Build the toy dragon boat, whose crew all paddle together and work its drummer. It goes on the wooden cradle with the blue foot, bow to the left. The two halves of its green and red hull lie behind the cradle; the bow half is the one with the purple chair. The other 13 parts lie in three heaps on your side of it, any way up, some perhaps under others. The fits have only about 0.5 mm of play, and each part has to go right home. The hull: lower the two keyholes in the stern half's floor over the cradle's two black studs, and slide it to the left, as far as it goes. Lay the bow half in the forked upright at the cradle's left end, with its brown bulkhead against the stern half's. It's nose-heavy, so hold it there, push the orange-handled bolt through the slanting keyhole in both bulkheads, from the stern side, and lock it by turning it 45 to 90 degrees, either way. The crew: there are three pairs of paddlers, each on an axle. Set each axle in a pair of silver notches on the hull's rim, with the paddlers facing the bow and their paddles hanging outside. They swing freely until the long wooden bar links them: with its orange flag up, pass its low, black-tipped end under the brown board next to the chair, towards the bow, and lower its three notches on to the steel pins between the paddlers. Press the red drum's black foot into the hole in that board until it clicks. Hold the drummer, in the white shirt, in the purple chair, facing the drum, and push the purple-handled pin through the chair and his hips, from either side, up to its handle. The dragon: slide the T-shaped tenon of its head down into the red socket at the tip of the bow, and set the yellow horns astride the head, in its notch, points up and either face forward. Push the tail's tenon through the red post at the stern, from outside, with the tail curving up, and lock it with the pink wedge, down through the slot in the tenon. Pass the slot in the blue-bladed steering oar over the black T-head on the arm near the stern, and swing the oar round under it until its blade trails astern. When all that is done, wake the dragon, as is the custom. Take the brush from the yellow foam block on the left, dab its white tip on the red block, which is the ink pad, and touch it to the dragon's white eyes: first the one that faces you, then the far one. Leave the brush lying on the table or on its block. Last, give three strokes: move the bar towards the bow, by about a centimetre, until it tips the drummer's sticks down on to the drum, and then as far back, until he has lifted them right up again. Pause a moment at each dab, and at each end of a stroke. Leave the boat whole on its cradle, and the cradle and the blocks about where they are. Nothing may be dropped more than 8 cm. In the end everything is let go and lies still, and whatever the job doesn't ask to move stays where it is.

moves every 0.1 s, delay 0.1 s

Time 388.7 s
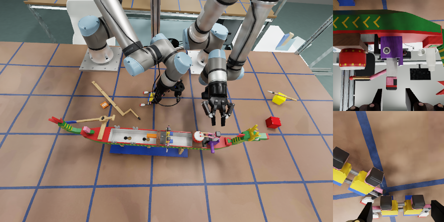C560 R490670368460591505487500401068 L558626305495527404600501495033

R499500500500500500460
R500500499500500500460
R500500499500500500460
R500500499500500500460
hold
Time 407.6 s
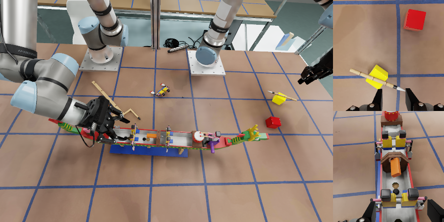C560 R469636302571571498496501400070 L679625367500600500400500498033

R500480499
R500484499
R500489499
R500493499
R500495500
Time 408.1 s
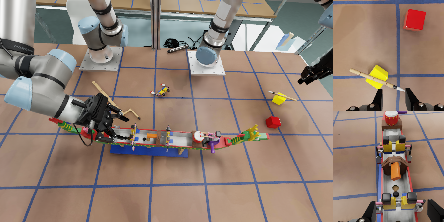C560 R469632301571571498496501400070 L679625367500600500400500498033

R500496500
R500498500
hold
hold
hold
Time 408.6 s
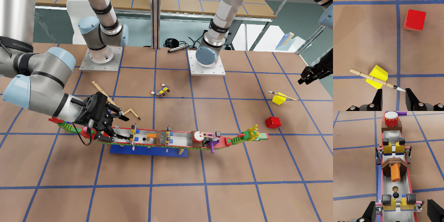C560 R469631301571571498496501400070 L679625367500600500400500498033

R503499501502500501500
R512495506508501503500
R524487514516502507500
R537478525524504512500
R547470536530505517500
R551463545533507521500
R550458551532507523500
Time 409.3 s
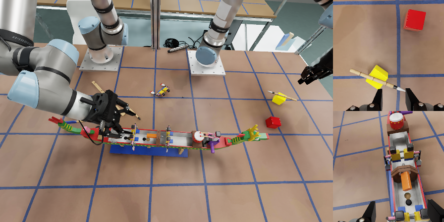C560 R477626306565576509492518402070 L679625367500600500400500498033

R544459551528506522500
R533467543521505518500
R521477530514503513500
R512487519508502508500
R506493510504501504500
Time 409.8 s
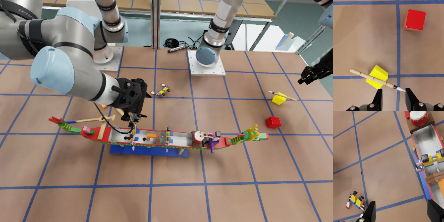C560 R489615319550583526481540410070 L679625367500600500400500498033

R502498505502500502500
R501499502
hold
hold
hold
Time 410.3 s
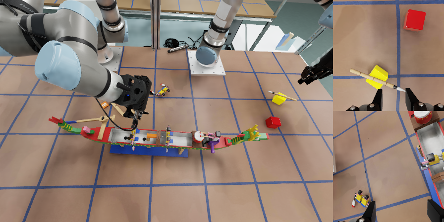C560 R490613321548583528479542411070 L679625367500600500400500498033

hold
R500502500
R500502500
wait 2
R501503502501501501500
R505509507504501504500
R511517515507502508500
R518528525511503514500
R525538536515504520500
